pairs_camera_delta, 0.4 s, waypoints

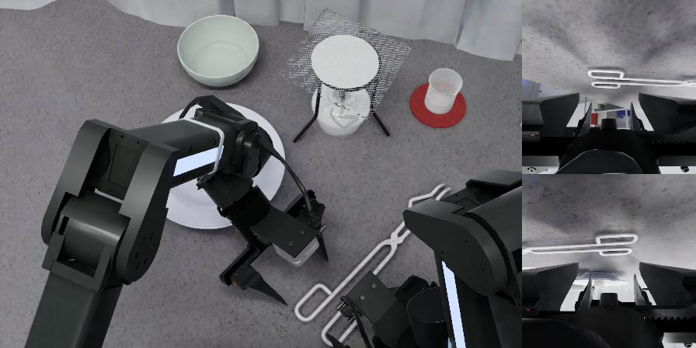R 123 189 838, -50 -13 86, -71 64 -31, 80. L 54 138 866, 58 76 30, 69 -65 32, 82. Camera 877, -4 -49 -87

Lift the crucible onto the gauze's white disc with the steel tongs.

R: position x=-12 y=+8 z=+16 rotation rx=-0.4 ry=+0.2 rz=-0.3 grip=+1 | L: position x=+11 y=+22 z=+11 rotation rx=+0.1 ry=+0.0 rz=+1.0 grip=+1
